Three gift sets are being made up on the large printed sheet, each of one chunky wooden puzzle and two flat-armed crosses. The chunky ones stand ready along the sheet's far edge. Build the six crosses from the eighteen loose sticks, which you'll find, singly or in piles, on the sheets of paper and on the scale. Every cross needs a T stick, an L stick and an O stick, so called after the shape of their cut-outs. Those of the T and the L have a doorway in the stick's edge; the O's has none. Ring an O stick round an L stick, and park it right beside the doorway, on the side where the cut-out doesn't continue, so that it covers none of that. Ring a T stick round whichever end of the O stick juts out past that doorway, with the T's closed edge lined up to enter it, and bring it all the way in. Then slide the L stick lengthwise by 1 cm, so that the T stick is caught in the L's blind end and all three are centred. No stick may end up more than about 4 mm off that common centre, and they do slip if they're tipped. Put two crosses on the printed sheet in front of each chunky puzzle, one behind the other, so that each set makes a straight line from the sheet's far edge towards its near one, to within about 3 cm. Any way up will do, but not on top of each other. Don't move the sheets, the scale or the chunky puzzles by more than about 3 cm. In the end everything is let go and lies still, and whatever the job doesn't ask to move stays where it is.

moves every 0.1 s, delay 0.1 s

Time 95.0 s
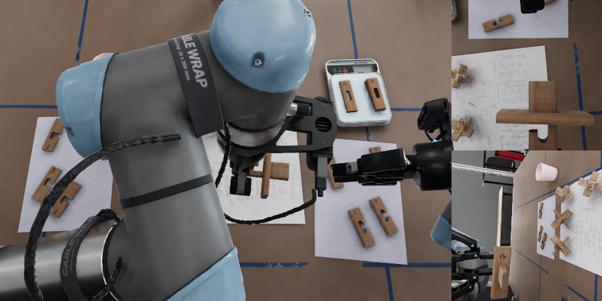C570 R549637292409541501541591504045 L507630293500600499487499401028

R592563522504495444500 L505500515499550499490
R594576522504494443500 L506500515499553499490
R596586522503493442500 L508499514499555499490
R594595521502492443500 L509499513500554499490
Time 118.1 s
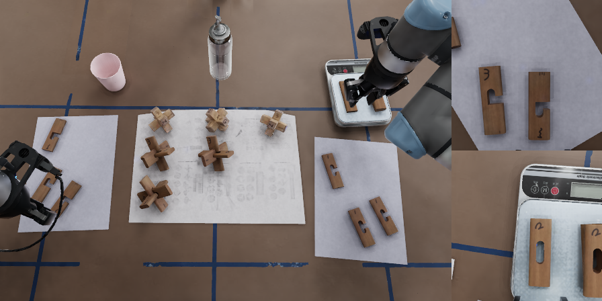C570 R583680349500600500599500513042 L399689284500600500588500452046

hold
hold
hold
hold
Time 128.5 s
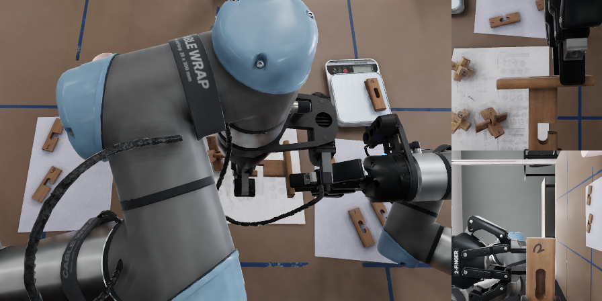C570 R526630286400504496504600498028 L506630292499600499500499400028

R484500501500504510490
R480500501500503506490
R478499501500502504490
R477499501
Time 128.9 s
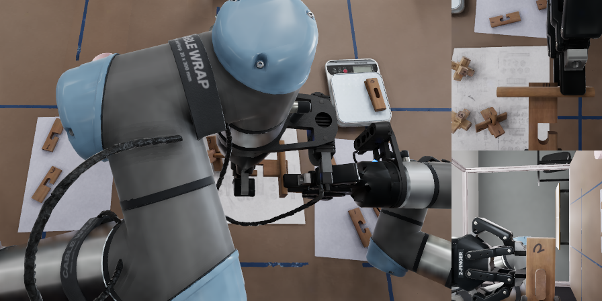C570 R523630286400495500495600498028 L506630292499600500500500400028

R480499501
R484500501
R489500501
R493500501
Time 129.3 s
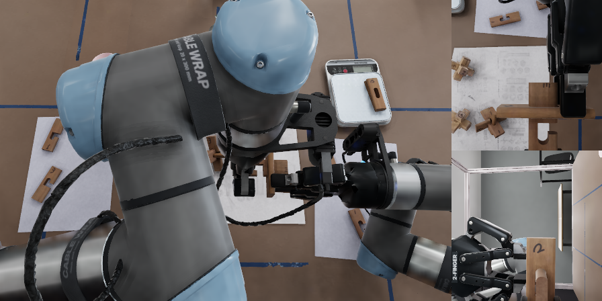C570 R518630286400494500494600498028 L506630292499600500500500400028

R496500501
R498500501
hold
hold
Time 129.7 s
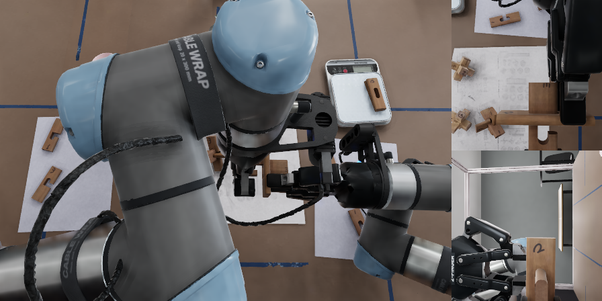C570 R517630286400494500494600498028 L506630292499600500500500400028

hold
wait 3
R501500500500500500518
R501500500500500500518
R502500500500500500518
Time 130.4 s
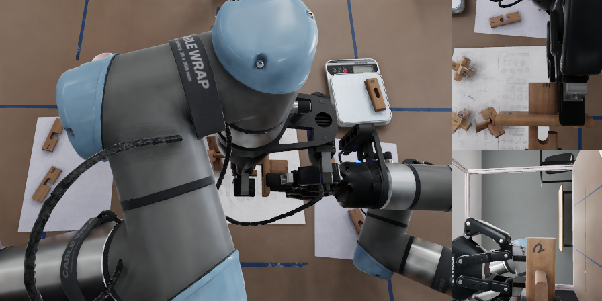C570 R517630286400494501494600498028 L506630292499600500500500400028

R504500500500500500518
R514501500500500500516
R524501500
R537502502501500495500
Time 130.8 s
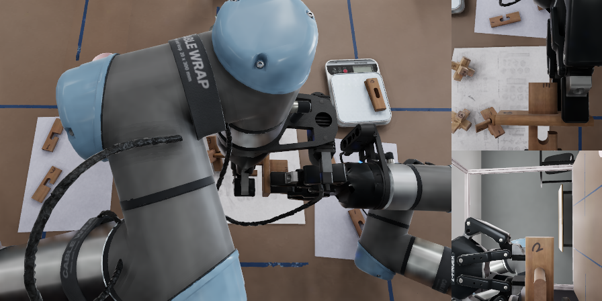C570 R518630286400494501494600498046 L506630292499600500500500400028

R547503503502499490500
R556510509504499474500
R562517514506499459500
R566533519508497444500 L500500497501492499490
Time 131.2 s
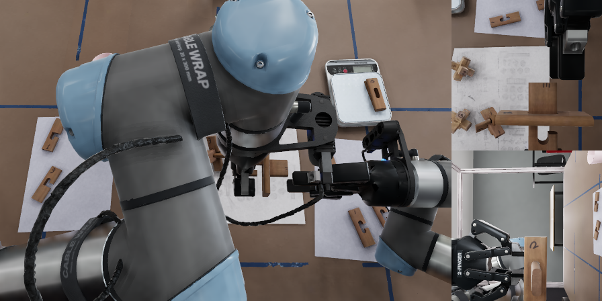C570 R528631287400503500503600500046 L506630292499600500500500400028

R568545522509497435500 L500500495501484499490
R555538517507497446500 L500500495501484499490
R556550517506495445500 L501502492501475499490
R557562517505494442500 L502502490501468500490
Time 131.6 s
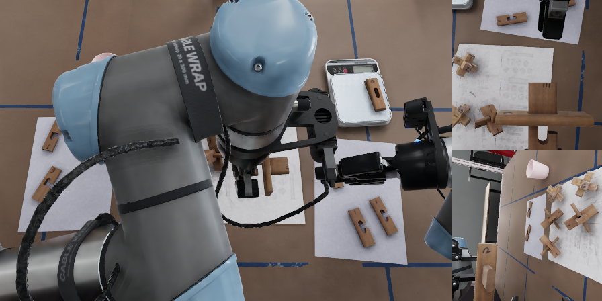C570 R542641292413549501549587507046 L507630292500600500509500400028

R562585520505493436500 L503502488502459500490
R551572515503493448500 L503502490501466500490
R557590517503492442500 L504501489501462499490
R558600516503491442500 L506500488501459499490
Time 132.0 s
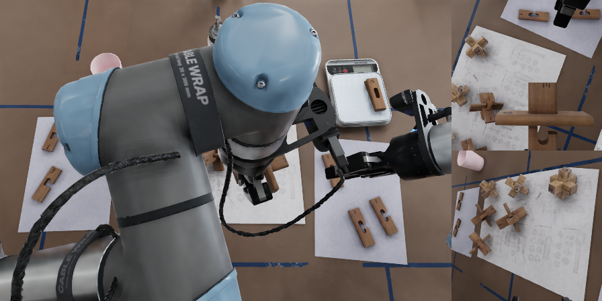C570 R554657297443582501581557513046 L507630289500600501537501407028

R558608516502490441500 L508500488502453499490
R547589512501492453500 L510500488502450499490
R536568508500493465500 L511500489502448499490
R522541504500496478500 L512500490501447499490
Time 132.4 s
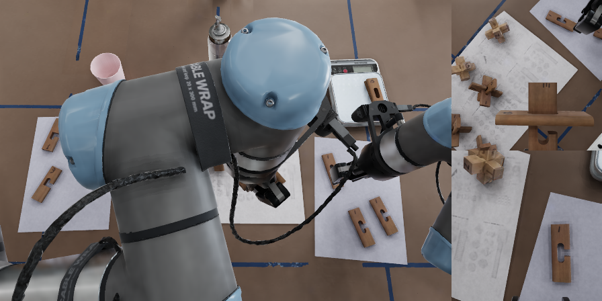C570 R567681301485599500597515519046 L509630287500600503569502427028

R512523502500497488500 L513501491501446499490
R505511501500499494500 L514501492501447499490
R502505500500499497500 L514501493501449499490
R500502500 L512500495501457499490
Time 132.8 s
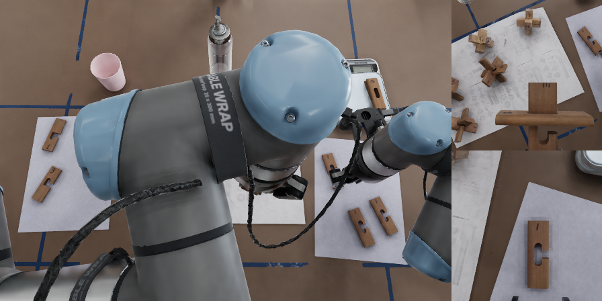C570 R571689302499600500598501522046 L511630285499600504593502464028

L510500496500464499490
L507500497500476499490
L505501498500485499490
L503501498500492500490
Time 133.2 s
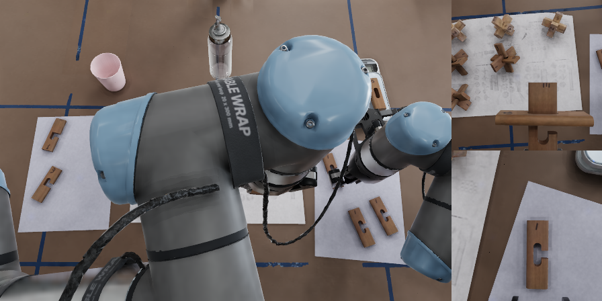C570 R572689302500600500598500522046 L514630284499600504600501495028

L502501498500496500490
L502501498
L501500499
hold
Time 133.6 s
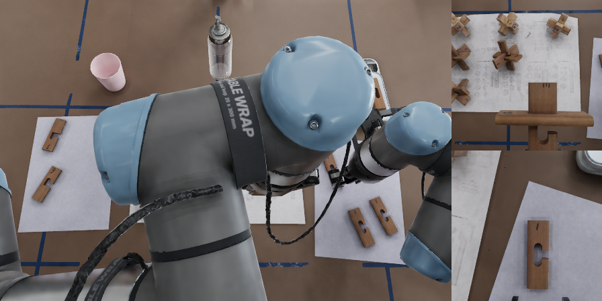C570 R571689302500600500597500522046 L514630284499600504600501500028

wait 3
R500504502
R499508505
R498521510
R496532514
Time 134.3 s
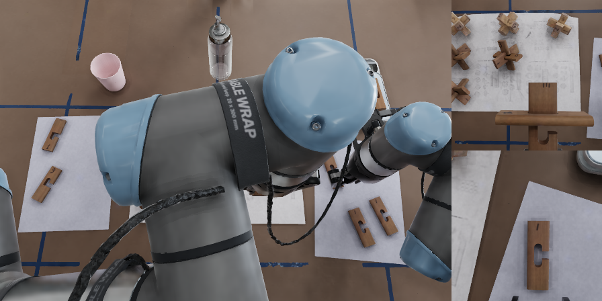C570 R571690302500600500597500522046 L514630284499600504600501500028

R496535513
R497535511
R497527507
R498520504
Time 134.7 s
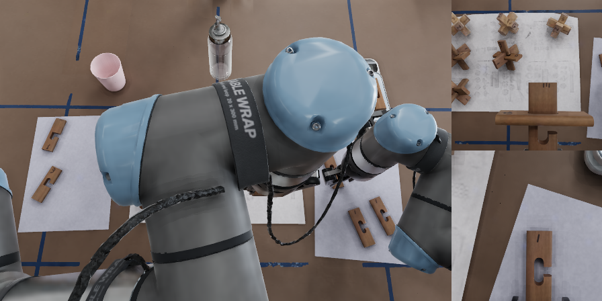C570 R571697305500600500597500522046 L514630284499600504600501500028

R499513502
R499507501
R500504500500500500460
R500502500500500500460
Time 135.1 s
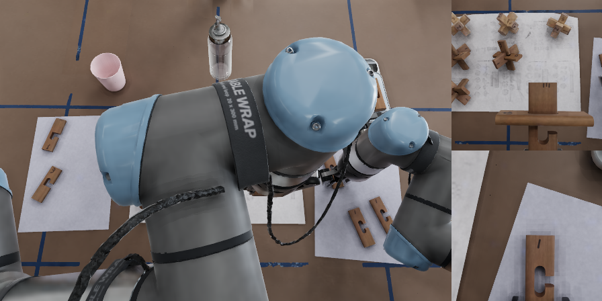C570 R570701306500600500597500522046 L514630284499600504600501500028

R500501500500500500460
hold
R500501500500500500467
R500500500500500500473
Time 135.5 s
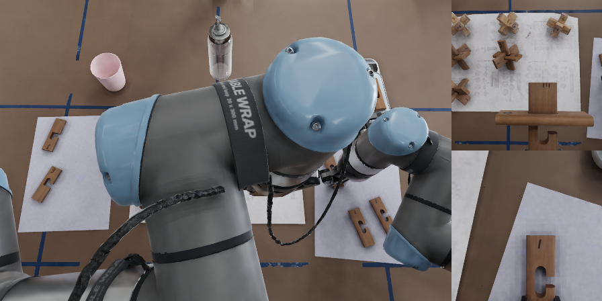C570 R570701306500600500598500522028 L514630284499600504600501500028

R500500500500500500473
R500495500500500500473
R500489500
R496470498502497504490
R492451497503493508490
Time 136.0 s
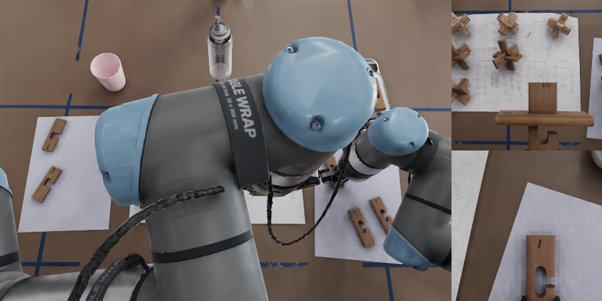C570 R570701306500600500597500522028 L514630284499600504600501500028

R482419493510483520490
R472392488515473531490
R463378484524465541490
R457370480530460547490
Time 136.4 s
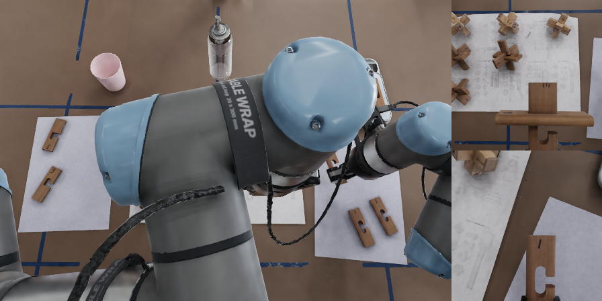C570 R566685304485599505593512534028 L514630284499600504600501500028

R453375477539458550490
R451380474545458552490
R452397474551462550490
R452412472555466549490
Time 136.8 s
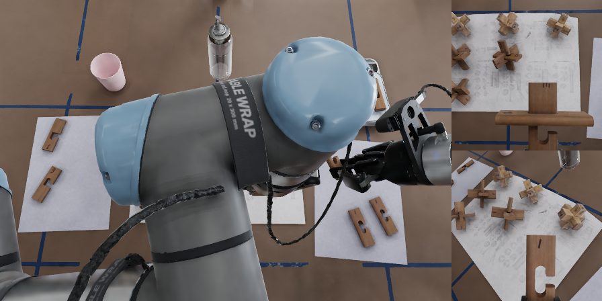C570 R554656300443580520566530569028 L514630284499600504600501500028

R454433474556473546490
R454449476555478544490
R456467484544486534490
R457480492532491525490
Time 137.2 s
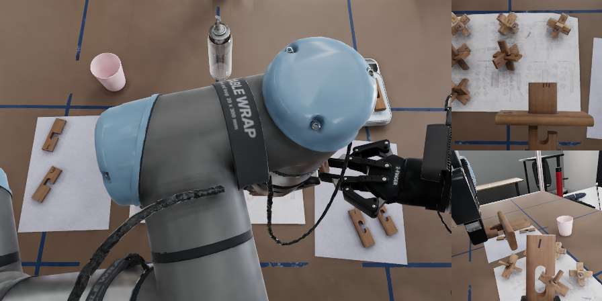C570 R543639295415545528538515591028 L514630284499600504600501500028

R464491498520496516490
R469497503511498509490
R479499503506499505490
R487500503503499502490
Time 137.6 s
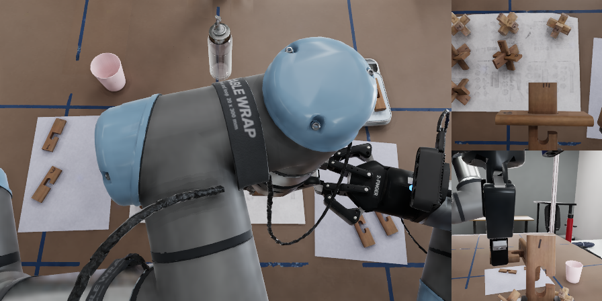C570 R533635293406518530529497596028 L514630284499600504600501500028

R493500502
R496499501
R498499501
hold
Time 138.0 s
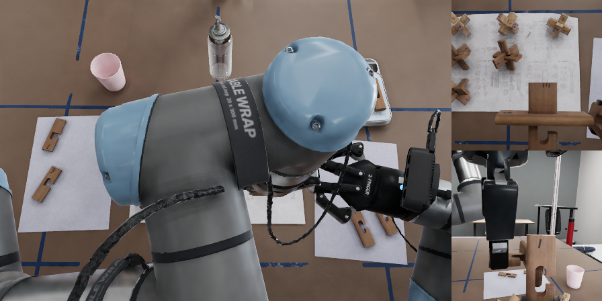C570 R530635293406517529529496596028 L514630284499600504600501500028

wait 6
R499500499
R498501499
R496501499
R494501499501501501490
R494501499
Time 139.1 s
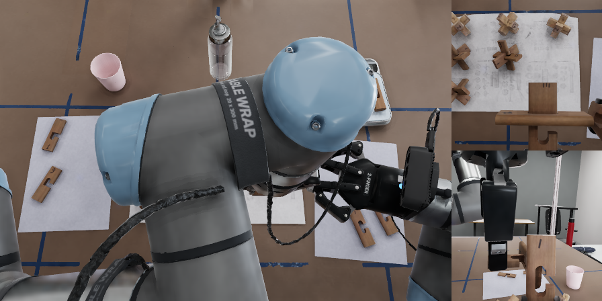C570 R530635294406517529529495596028 L514630284499600504600501500028

R494502499
R495502500
R496503500
R497503501
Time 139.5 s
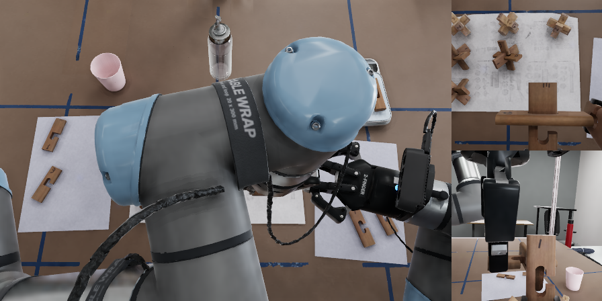C570 R529635294406516530530495595028 L514630284499600504600501500028

R498503501
R498503502500498501490
R498503502500497501490
R498502502499494503490
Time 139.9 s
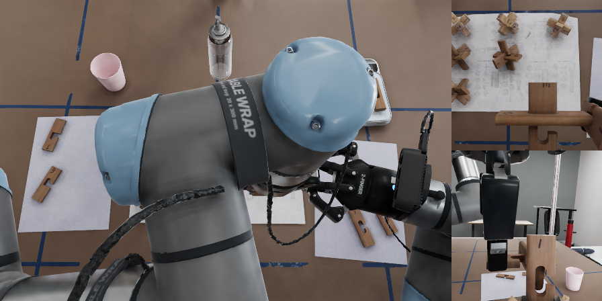C570 R528636294406515530529495595028 L514630284499600504600501500028

R498501502499493504490
R497501501499491505490
R497500501499490506490
R497500501499490506490
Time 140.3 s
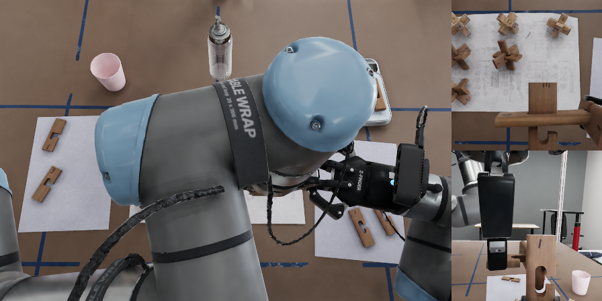C570 R527636294404513524524496597028 L514630284499600504600501500028

R496500501499490506490
R497500501499491505490
R497500501499493504490
R498500501499495503490
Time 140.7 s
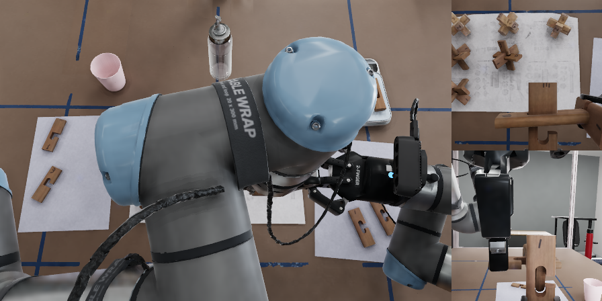C570 R527636295402508516516498599028 L514630284499600504600501500028

R499500500500497502490
hold
hold
hold
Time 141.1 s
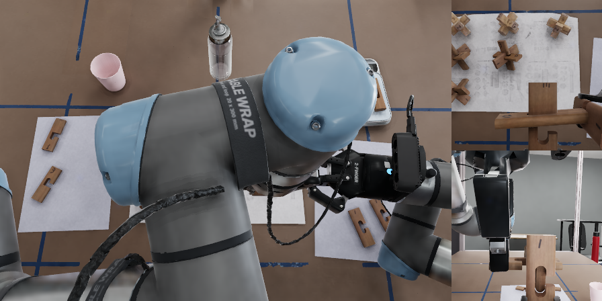C570 R526636295401506513513498599028 L514630284499600504600501500028

hold
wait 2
R499500500500498501490
R499500500500495502490
R497500500499490504490
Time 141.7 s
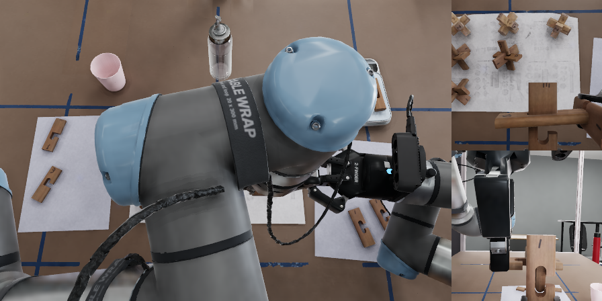C570 R526636295401506512512498599028 L514630284499600504600501500028

R496500500499485506490
R494499500499485507490
R492499500499486507490
R488499499499492505490
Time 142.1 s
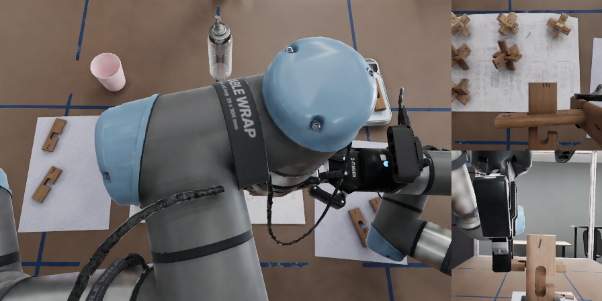C570 R525636295400501502502499600028 L514630284499600504600501500028

R484500498499497503490
R483500498499501501490
R484500498
R486501498
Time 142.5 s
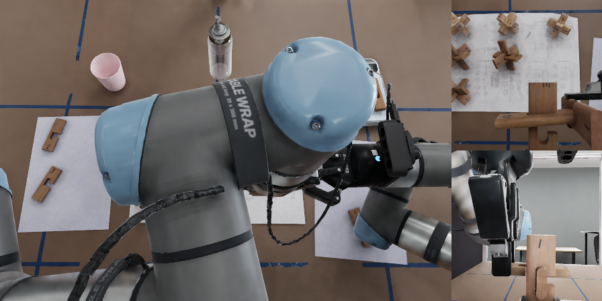C570 R522636295400498498498500600028 L514630284499600504600501500028

R488499498
R489499498
R490499499
R491499499
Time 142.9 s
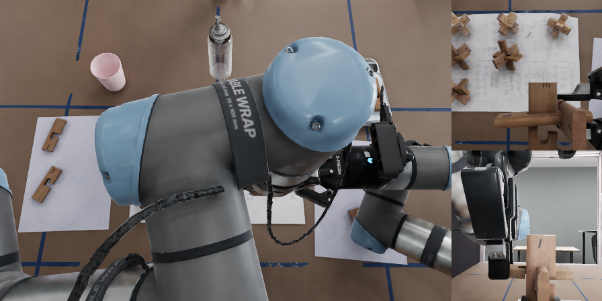C570 R519636294400499499499500600028 L514630284499600504600501500028

R493499499
R494499499
R495499499
R497500499
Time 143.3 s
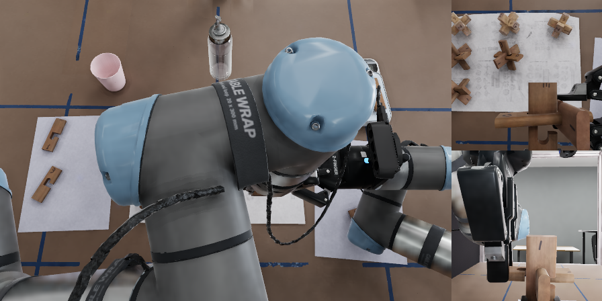C570 R518636294400499499499500600028 L514630284498600504600502500028

R497500499
R498500499
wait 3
R500500499499500498490
R502500499500500496490
R505500499500500492490
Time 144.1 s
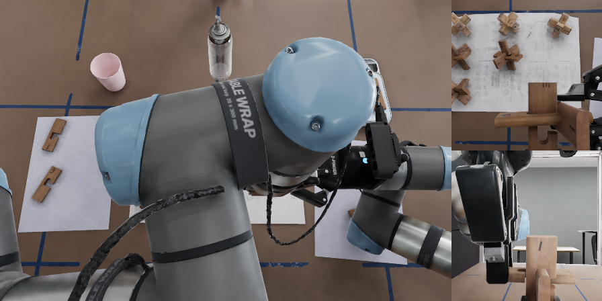C570 R517636294400499499499500600028 L514630284498600504600502500028

R508500499500500488490
R510500500500500487490
R509500500500500488490
R507500500500500491490
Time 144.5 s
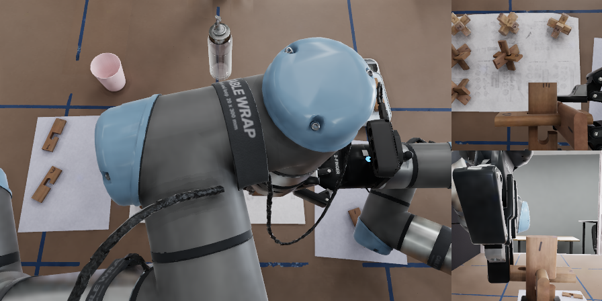C570 R519636294400507499499501600028 L514630284498600504600502500028

R505500500500500495490
R503500500
R502499500
hold
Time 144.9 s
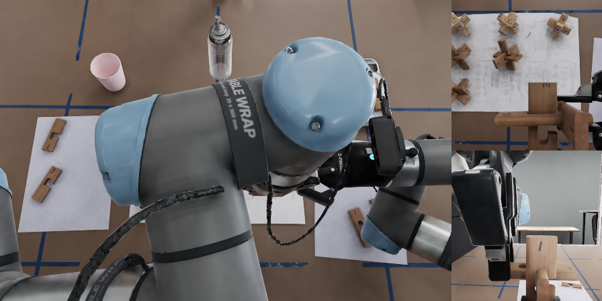C570 R520636294401512499499501600028 L514630284498600504600502500028

hold
hold
hold
hold
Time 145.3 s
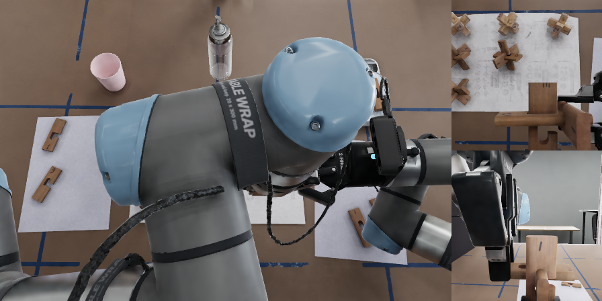C570 R520636294401513499499501600028 L514630284499600504600501500028

hold
R499501500500500499490
R498501500
R496501500
R495501500
R493500500
R492500499
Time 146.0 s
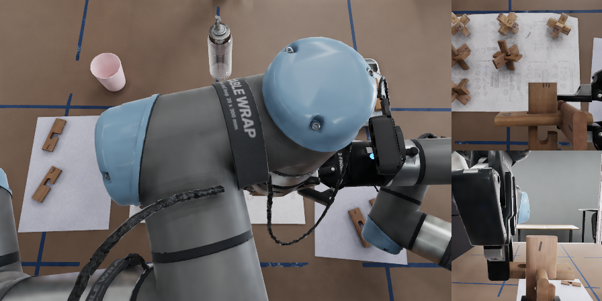C570 R520636294401514499499501600028 L514630284499600504600501500028

R492500499
R493500499
R494500499
R495499499
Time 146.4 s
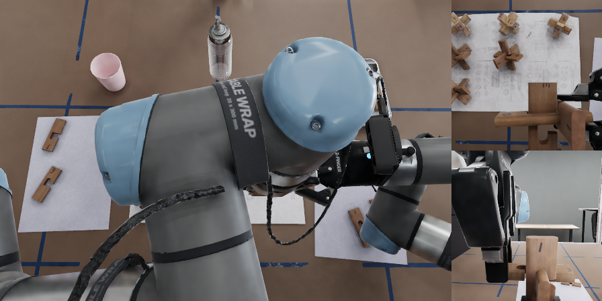C570 R518636294401514499499501600028 L514630284498600504600502500028

R496500499
R497500499
R498500499
hold
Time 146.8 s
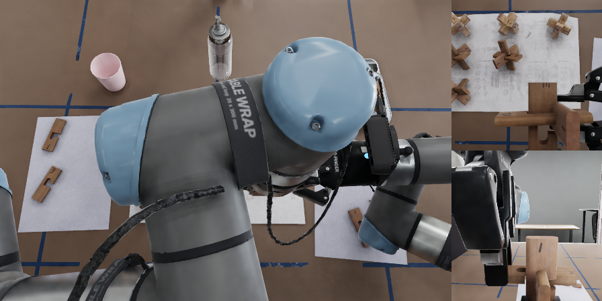C570 R517636294401514499499501600028 L514630284499600504600501500028

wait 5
R498500500500500498490
R496500500500500497490
R493500500500500495490
R491500500500499494490
R493500501500499495490
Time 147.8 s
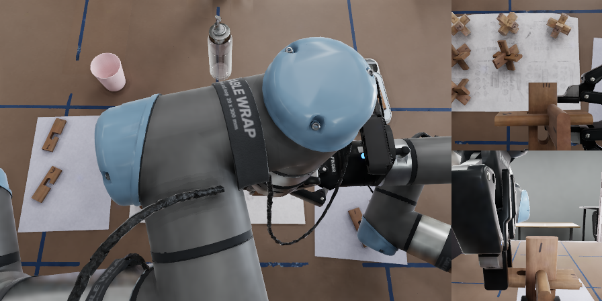C570 R516636294401516499499501600028 L514630284499600504600501500028

R495500501501499496490 L500500501
R497500502 L500500504
R499500501 L500500506
R500500501 L500500508
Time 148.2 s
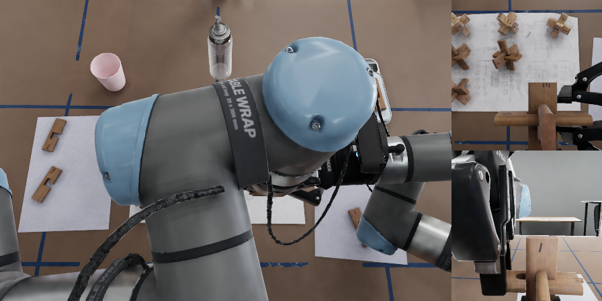C570 R514636294402519498498501600028 L514630284499600504600501500028

R500499501 L500500509
L501500507
L501500506
L501500504
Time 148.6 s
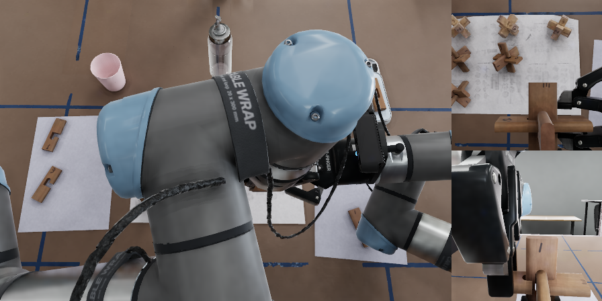C570 R514636294402520498498500600028 L514630286498600504600502500028

L500500502
R503499500500500500514
R506498499500500500513
R514496500500500500513
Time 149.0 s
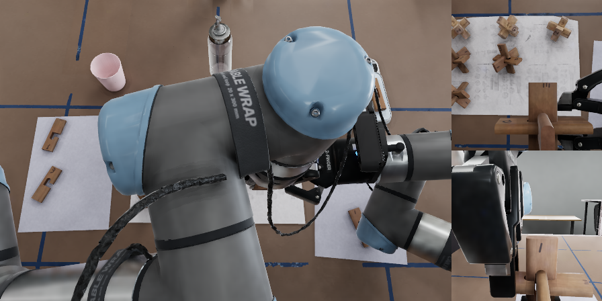C570 R515636294402520498498500600028 L515630286499600504600501500028

R522494500499500499513
R522488500499501496495
R519485500499501492483
R513484500499502490483
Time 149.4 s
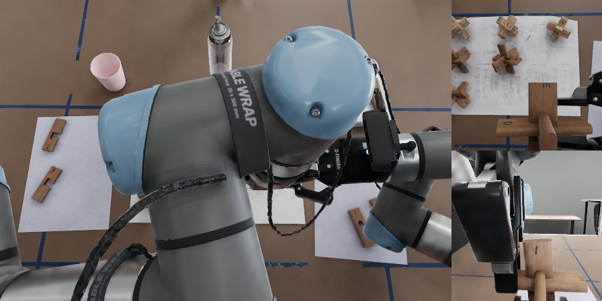C570 R518634294402521498498500600041 L515630286499600504600501500028

R508484500499502490483
R504488500499501492495 L500500500
R502492500500501495500
R501496500500500497476
